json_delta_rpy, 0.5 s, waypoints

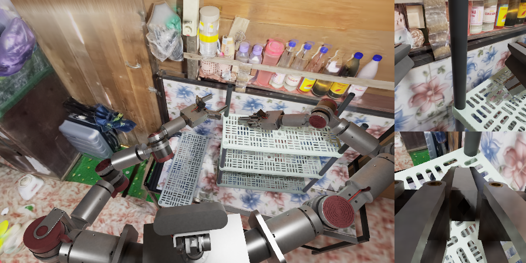R 503 -277 538, 53 59 -61, 74 -67 0, 0. L 549 -167 637, 58 -80 -17, -81 -59 3, 83. Camera -126 -17 1407, 56 -4 -83, -10 -100 -2

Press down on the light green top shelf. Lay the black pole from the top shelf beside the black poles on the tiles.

{"right": {"position": {"x": -3.4, "y": -1.6, "z": -17.6}, "rotation": {"roll": -0.1, "pitch": -0.1, "yaw": 0.3}}, "left": {"position": {"x": 18.2, "y": -18.8, "z": 4.4}, "rotation": {"roll": -0.1, "pitch": 0.1, "yaw": 0.2}, "grip": 0.57}}
